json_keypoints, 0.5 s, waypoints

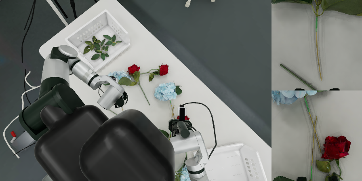R 307 -159 210, 30 13 -94, 67 -74 11, 22. L 159 183 162, 5 8 -100, 82 -57 0, 24. Camera 153 20 1056, 13 13 -98, 72 -69 0
{"right": {"points": [270.2, -174.5, 323.6, 292.7, -143.8, 207.9, 320.5, -174.4, 212.7]}, "left": {"points": [152.7, 173.8, 281.8, 177.4, 170.7, 162.4, 141.0, 196.0, 162.4]}}

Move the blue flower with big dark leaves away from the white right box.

{"right": {"points": [241.2, -166.7, 295.1, 264.6, -148.4, 177.1, 287.8, -181.0, 183.6]}, "left": {"points": [152.7, 173.7, 281.9, 177.2, 170.6, 162.4, 140.9, 195.8, 162.4]}}
